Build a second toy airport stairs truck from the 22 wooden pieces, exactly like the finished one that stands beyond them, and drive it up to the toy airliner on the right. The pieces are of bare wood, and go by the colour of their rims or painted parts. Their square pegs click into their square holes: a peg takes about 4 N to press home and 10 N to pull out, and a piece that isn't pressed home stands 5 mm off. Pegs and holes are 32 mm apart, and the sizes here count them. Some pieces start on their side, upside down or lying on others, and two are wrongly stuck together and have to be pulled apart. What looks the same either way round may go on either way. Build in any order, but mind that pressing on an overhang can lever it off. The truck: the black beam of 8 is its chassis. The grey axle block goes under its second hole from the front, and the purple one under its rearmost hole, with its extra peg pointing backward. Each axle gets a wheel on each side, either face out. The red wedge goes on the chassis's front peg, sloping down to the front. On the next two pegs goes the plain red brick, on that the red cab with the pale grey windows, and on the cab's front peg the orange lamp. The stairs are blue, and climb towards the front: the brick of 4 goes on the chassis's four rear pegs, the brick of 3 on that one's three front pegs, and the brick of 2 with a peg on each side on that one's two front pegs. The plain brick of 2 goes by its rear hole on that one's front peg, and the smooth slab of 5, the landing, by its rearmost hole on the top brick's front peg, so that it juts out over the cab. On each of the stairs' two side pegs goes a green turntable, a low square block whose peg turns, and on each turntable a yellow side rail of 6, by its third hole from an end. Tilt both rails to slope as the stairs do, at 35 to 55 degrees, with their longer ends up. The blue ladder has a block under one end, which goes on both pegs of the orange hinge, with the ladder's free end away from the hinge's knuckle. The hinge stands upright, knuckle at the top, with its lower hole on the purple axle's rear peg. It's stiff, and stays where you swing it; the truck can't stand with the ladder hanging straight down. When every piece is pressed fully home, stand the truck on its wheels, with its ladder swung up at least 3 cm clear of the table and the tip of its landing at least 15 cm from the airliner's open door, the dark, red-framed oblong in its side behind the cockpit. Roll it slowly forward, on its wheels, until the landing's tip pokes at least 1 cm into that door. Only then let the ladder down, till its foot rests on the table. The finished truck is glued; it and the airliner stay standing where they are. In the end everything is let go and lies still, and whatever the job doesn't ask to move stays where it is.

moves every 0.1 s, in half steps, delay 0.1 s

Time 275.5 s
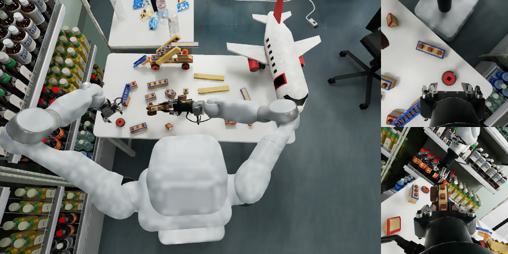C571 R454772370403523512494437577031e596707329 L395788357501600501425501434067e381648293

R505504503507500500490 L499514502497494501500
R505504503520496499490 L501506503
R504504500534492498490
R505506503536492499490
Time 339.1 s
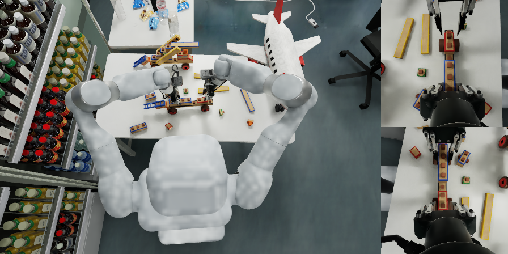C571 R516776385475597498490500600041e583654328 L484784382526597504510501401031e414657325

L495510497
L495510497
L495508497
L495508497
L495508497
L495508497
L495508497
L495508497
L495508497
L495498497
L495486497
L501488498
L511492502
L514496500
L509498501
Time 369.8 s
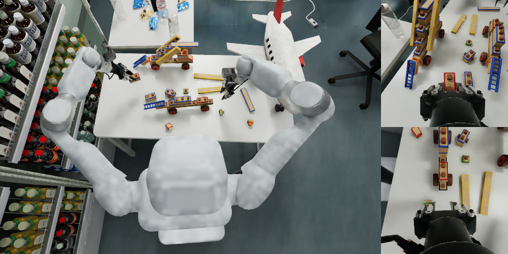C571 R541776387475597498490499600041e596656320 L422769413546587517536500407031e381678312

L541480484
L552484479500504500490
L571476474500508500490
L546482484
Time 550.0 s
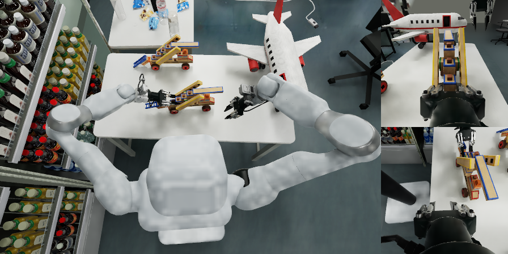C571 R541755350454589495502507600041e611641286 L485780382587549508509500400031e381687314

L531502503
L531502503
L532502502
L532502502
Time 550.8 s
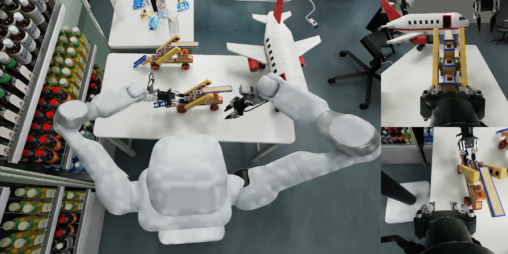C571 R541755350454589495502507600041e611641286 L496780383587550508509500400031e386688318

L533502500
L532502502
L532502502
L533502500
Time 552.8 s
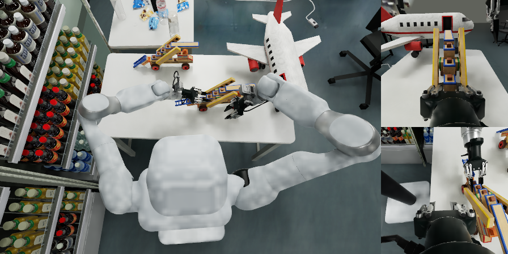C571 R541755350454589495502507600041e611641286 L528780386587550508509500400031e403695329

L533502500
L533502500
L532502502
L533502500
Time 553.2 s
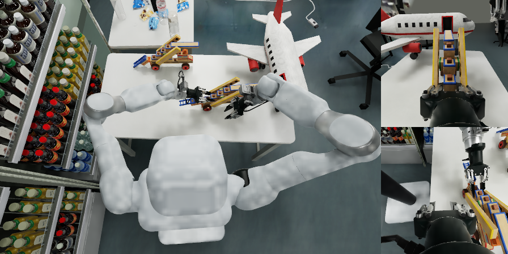C571 R541755350454589495502507600041e611641286 L534780387587549508509500400031e407697331

L532502502
L532502502e516520505
L531502501e512522503
L526502500
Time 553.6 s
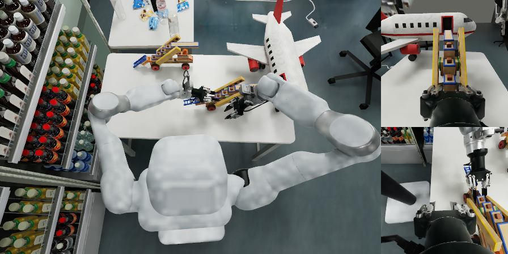C571 R541755350454589495502507600041e611641286 L540780387586550508509500400031e410698333

L522502500
L513502499
L510502499
L513502499
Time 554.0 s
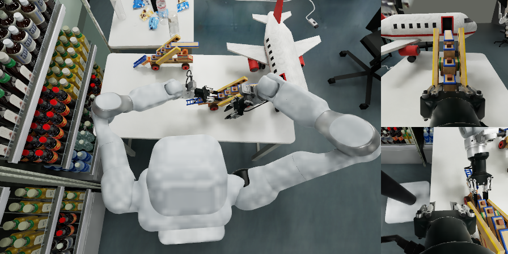C571 R541755350454589495502507600041e611641286 L543780388587549508509500400031e413701333

L517502499e504516500
L517502499e504520500
L513502499
L506502499
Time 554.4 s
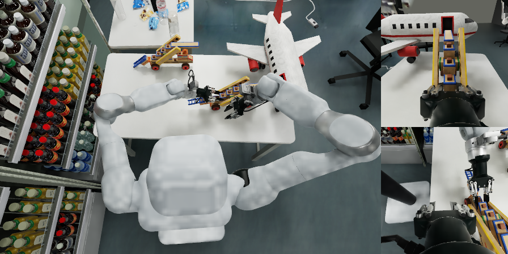C571 R541755350454589495502507600041e611641286 L546780388587549508509500400031e413702333

hold
hold
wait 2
L506502499
L509502501
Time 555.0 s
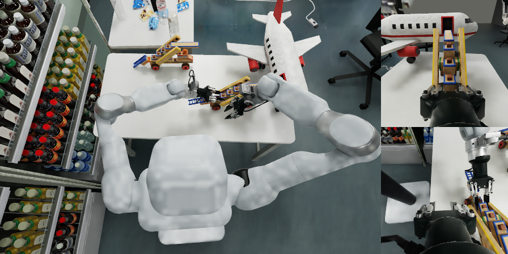C571 R541755350454589495502507600041e611641286 L546780388587549508509500400031e414703334

L516502501
L521502501
L523502501
L523502501e512522500
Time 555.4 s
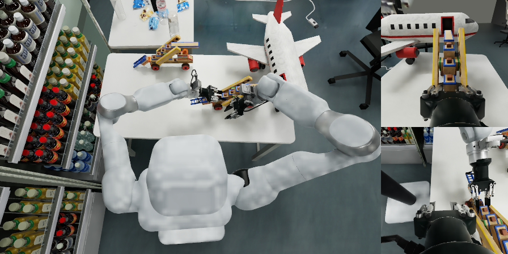C571 R541755350454589495502507600041e611641286 L550780388587549508509500400031e417704334

L523502501e510526499
L525500502
L513500501
L512502500
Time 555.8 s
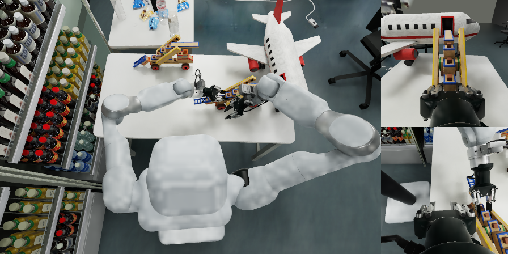C571 R541755350454589495502507600041e611641286 L554780389586550508509500400031e420707335

L513502501
L516502501
L514500500e504520498
L514500500e504522498
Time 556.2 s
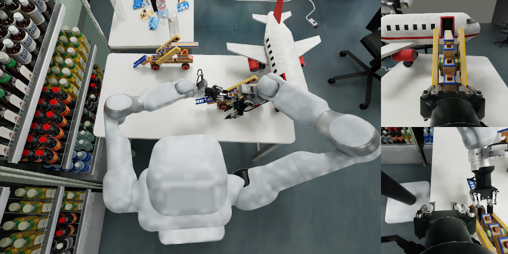C571 R541755350454589495502507600041e611641286 L557780389586550508509500400031e421707335

L516500501
L510500499
L503502499
hold
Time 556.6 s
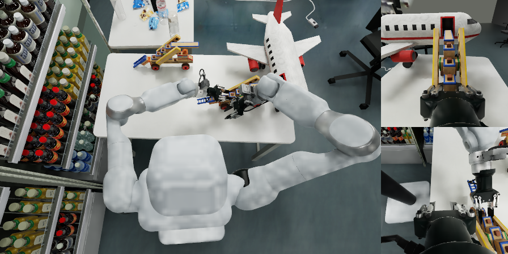C571 R541755350454589495502507600041e611641286 L559780389586550508509500400031e423710335

hold
hold
L500500500500498500514
L500500500500498500511
L501500498500500500508
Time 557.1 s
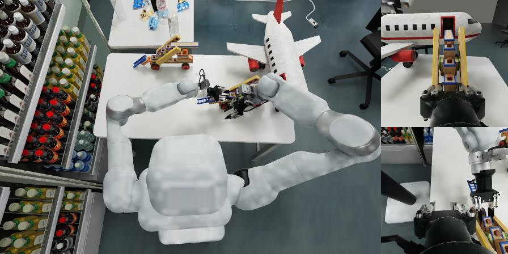C571 R541755350454589495502507600041e611641286 L559780389586550508510500400037e423710335

hold
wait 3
L488492500
L478486498
L456474498
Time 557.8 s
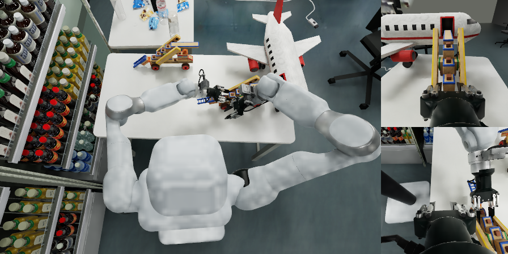C571 R541755350454589495502507600041e611641286 L557779389586550509510500400041e420709334

L444466495
L437466495498500511506e445474486
L438472493498500522506e457462489
L439468492499502528505
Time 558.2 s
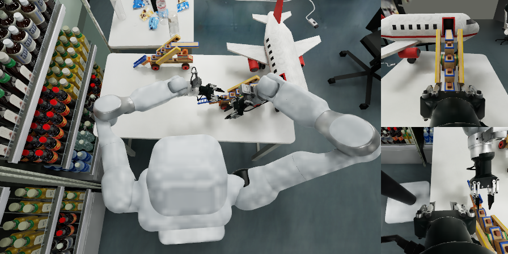C571 R541755350454589495502507600041e611641286 L546775388583555508510499401044e412704332

L433470493499502531500
L456482498500500519500
L456486495500500519500
L439492492497502527500
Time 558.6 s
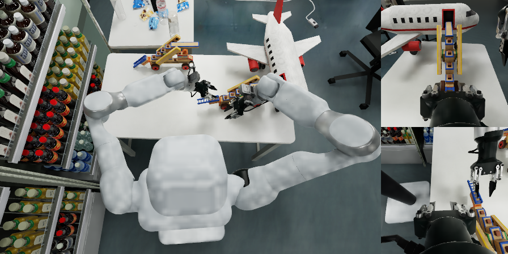C571 R541755350454589495502507600041e611641286 L533771386571570507510499400047e407693331

L455482500500502519500
L461488501501500517500
L456498495497500519500
L458492499499500516500e508438495
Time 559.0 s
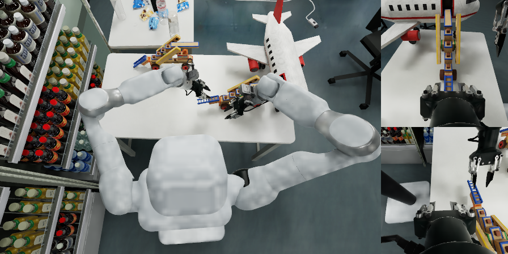C571 R541755350454589495502507600041e611641286 L524769386560580505509499400047e407684331

L466492502500500514500e512438496
L478508500501500513500
L494516498499500509500
L498520499498500506500e526478505
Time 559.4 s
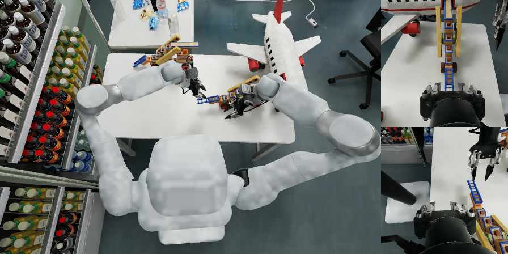C571 R541755350454589495502507600041e611641286 L520769386554584505509500400047e409677330

L497518501498500506500e528472504
L492516505502500508500
L495514504500500507500
L498514503
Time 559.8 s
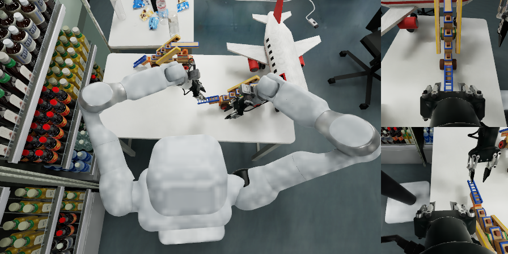C571 R541755350454589495502507600041e611641286 L520772385551586504509500400047e413674331

L498508503
L497506501e510486499
Le510484499
L496500502
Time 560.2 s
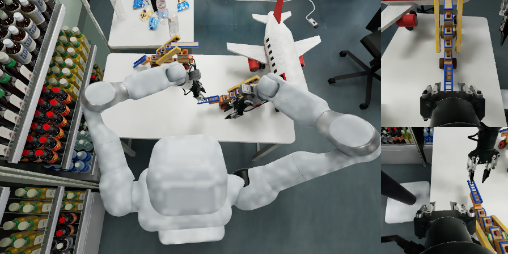C571 R541755350454589495502507600041e611641286 L520774386550587504509499400047e415673332

hold
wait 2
L508520503
L515536503
L512532500500502500500
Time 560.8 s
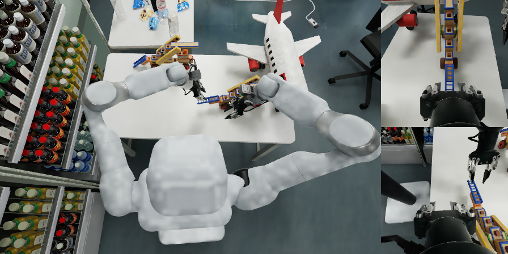C571 R541755350454589495502507600041e611641286 L521777386550587504509500400047e416673332

L509526501
L511524505
L514528500
L511522502
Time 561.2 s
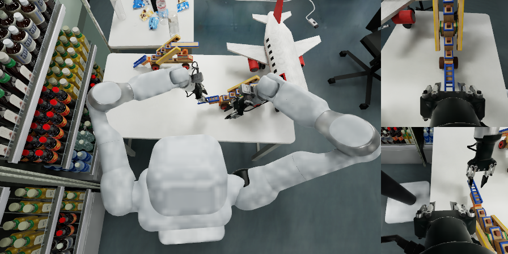C571 R541755350454589495502507600041e611641286 L524782386550587504508500400047e419677334

L506518502
L506516502
L507516500
L508516503
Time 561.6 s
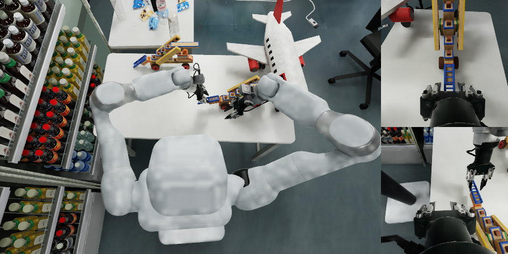C571 R541755350454589495502507600041e611641286 L525784386550587504508500400047e421679335

L506514502
L503508502500500500494
L500504500500500500494
L499502502500500500488
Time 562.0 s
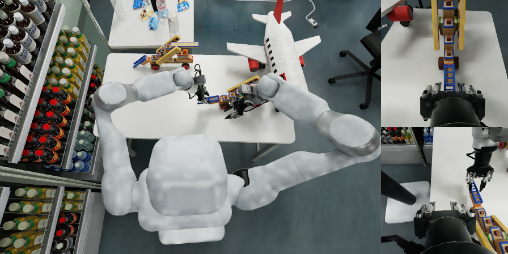C571 R541755350454589495502507600041e611641286 L526786386550587504508500400043e422680335

L500502500500500500488
L498502499500500500488
L498502499500500500488
L500502500500500500488
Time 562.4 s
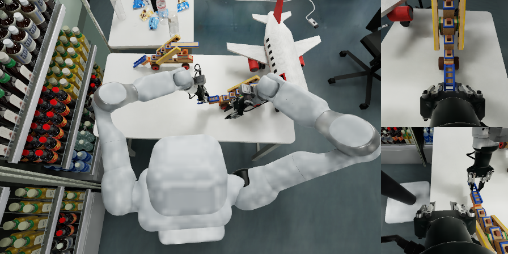C571 R541755350454589495502507600041e611641286 L526786386550586504508500400031e422680335

L500502500500500500494
L500502500500500500494
L498502499500500500494
L498502499500500500504
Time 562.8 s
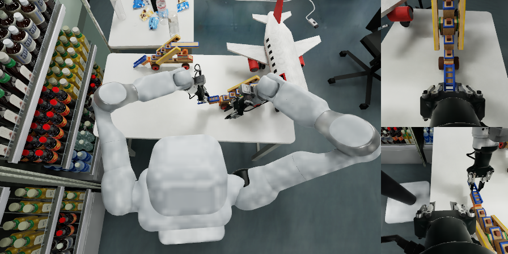C571 R541755350454589495502507600041e611641286 L526786386550586504508500400031e421681335

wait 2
L497504501500500496500
L497506501500500488500
L497510501502498482500
L498510499501498479500
L498512499502500478500
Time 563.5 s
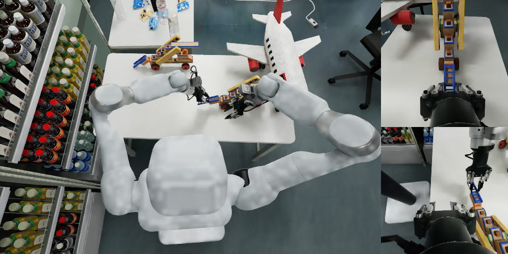C571 R541755350454589495502507600041e611641286 L526788386560580505509500400031e415686334

L500510500501500477500e457552489
L500512500501500477500e458558487
L502510501501500477500
L503510499501500477500
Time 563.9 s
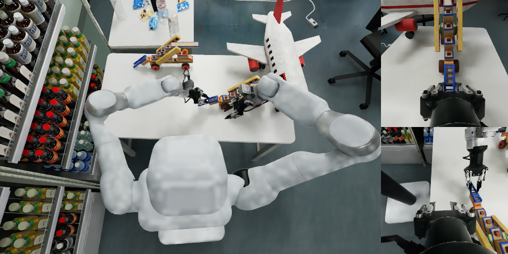C571 R541755350454589495502507600041e611641286 L526789387571570506508500400031e409694332

L503510499501498477500
L500512500501498477500
L502512501501500477500
L500510500501500484500
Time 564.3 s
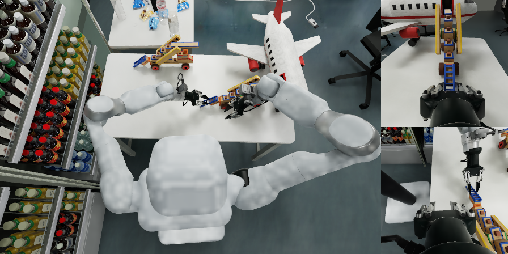C571 R541755350454589495502507600041e611641286 L527791386582557507509500400031e404702330

L500506500500500488500
L499504502501500491500
L496506500500500493500
L494508501500500493500
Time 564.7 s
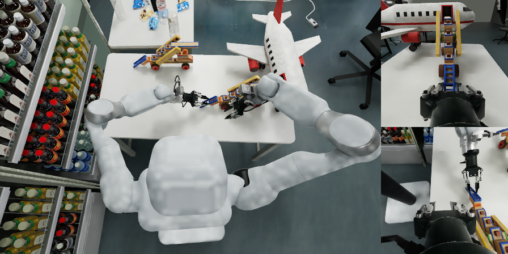C571 R541755350454589495502507600041e611641286 L527792386587549507509500400031e403707328

L493508500500500493500
L493508500
L493508500
L493508500
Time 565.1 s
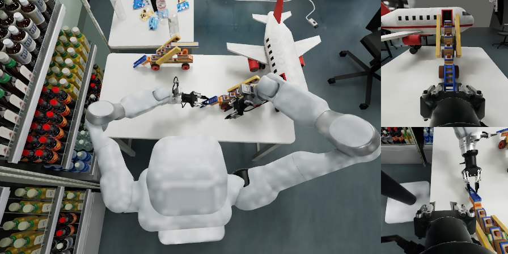C571 R541755350454589495502507600041e611641286 L527792386589545508508500400031e403710328

L493508500
L494508501
L494508501
L496508500
L496508500
L496508500
L496508500
L496508500
L496508500
L496508500
L496508500
L496508500
L497504501
L500500500500500500500
L500500500500500500514
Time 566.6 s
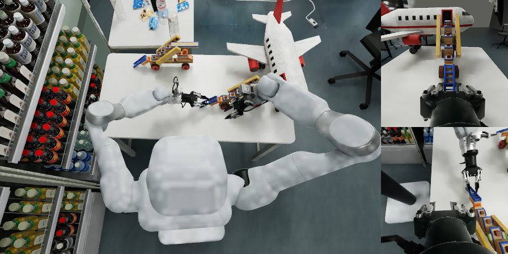C571 R541755350454589495502507600041e611641286 L527792387589545507508500400031e402710328

L500500500500500500511
L502496501501500498508
L505490503
L505490503
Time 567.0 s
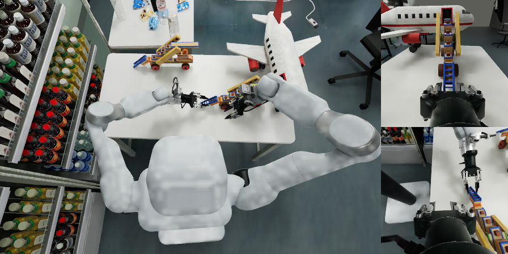C571 R541755350454589495502507600041e611641286 L526793386589546507508500400041e402710328

L503492502
L503494502
L490490501
L478486500
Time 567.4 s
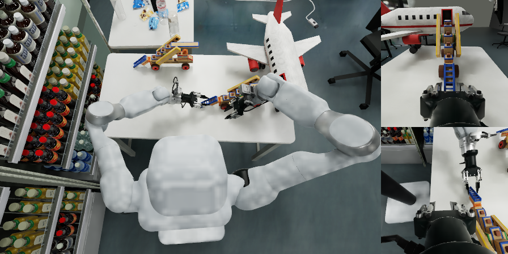C571 R541755350454589495502507600041e611641286 L526792386589545507508500400041e401709327

L456476498
L443470492
L451446495
L468424494
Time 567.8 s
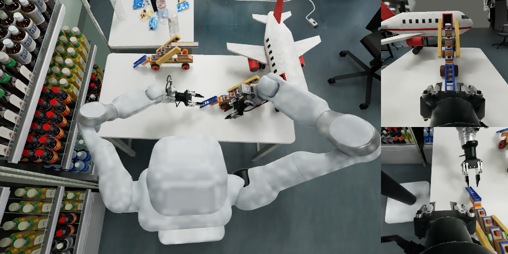C571 R541755350454589495502507600041e611641286 L517787386589545508509500400041e395706324

L486406496e460468477
L491404496e465472477
L498440496
L502476497
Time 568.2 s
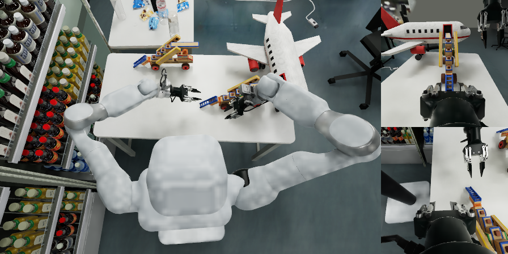C571 R541755350454589495502507600041e611641286 L514770386589545508509500400041e388700320

L500504496
L499504497
L499504497
hold
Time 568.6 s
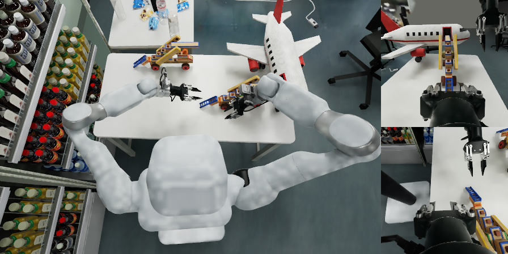C571 R541755350454589495502507600041e611641286 L514769386589545508508500400041e388699320

hold
hold
hold
hold
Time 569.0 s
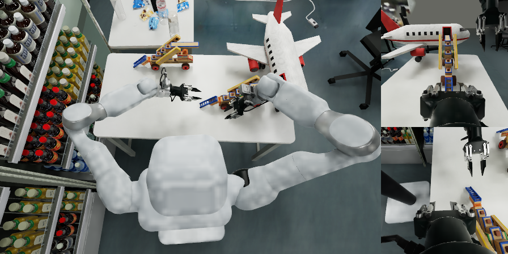C571 R541755350454589495502507600041e611641286 L514769385589545507508500400041e388699320

hold
hold
hold
hold
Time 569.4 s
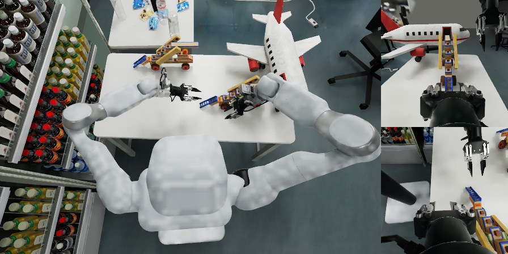C571 R541755350454589495502507600041e611641286 L514769385589545507508500400041e388699320

hold
hold
hold
hold
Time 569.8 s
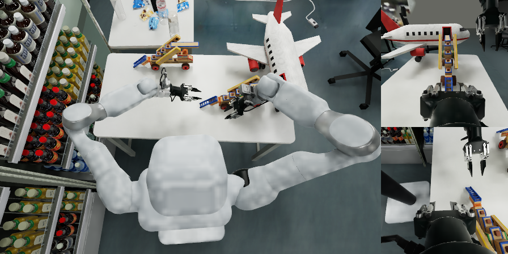C571 R541755350454589495502507600041e611641286 L514769385589545507508500400041e388699320

done
